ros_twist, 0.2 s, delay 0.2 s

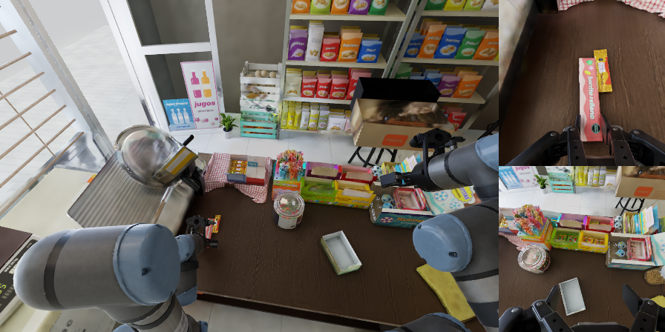R 371 -393 425, 49 3 -87, 0 -100 -3, 88. L 385 220 25, 50 -3 -87, -7 -100 0, 31. Camera -68 0 957, 69 4 -72, 3 -100 -2

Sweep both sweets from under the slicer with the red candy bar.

right_twist: {linear: {x: 0.000, y: 0.000, z: 0.000}, angular: {x: 0.00, y: 0.00, z: 0.00}}
right_gripper: {position: 0.088}
left_twist: {linear: {x: -0.002, y: -0.052, z: 0.000}, angular: {x: -0.01, y: 0.00, z: -0.01}}
left_gripper: {position: 0.000}
